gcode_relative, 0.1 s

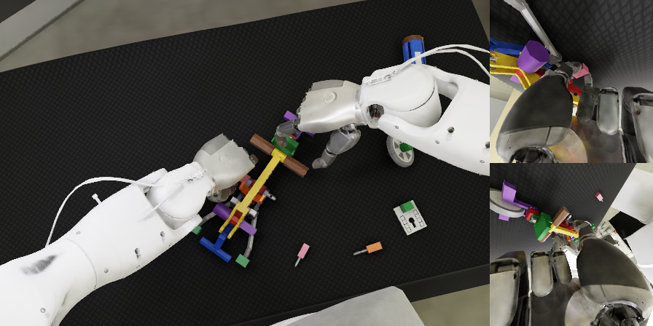R 447 -98 124, -21 25 -94, -75 -67 -1, 56, tips -50 -65 199, -47 -132 200, -20 -77 100, 0 -78 94, 18 -84 82. L 454 22 24, 10 -13 -99, 72 -68 16, 15, tips -41 84 191, -41 109 192, -22 77 101, -3 78 96, 16 84 85. Camera 239 62 940, 25 -6 -97, -24 -97 0

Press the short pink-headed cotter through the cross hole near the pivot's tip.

T1 G91 G1 X-34.5 Y4.5 Z-21.6 A2.4 B1.0 C0.3 S58.7
T2 G91 G1 X0.0 Y0.0 Z0.0 A0.0 B0.0 C0.0 S0.0
